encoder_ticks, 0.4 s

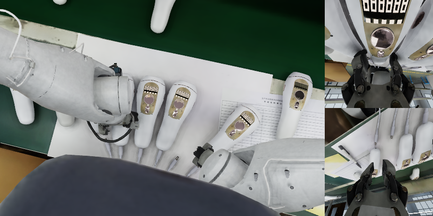R joints 27 -70 -57 -132 -62 -21 40, 232 -113 100, 14 8 -99, 39 91 13, 23. L joints -11 -70 50 -104 -97 38 6, 269 126 34, -10 -3 -99, 30 -95 0, 59. Camera 190 -10 974, 16 4 -99, 24 -97 0
2355,1250,1402,545,1347,1804,2501,23,1925,1250,2618,868,945,2479,2117,59

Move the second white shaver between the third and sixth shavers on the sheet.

2355,1250,1403,542,1348,1802,2499,24,1845,1323,2624,796,933,2501,2101,58
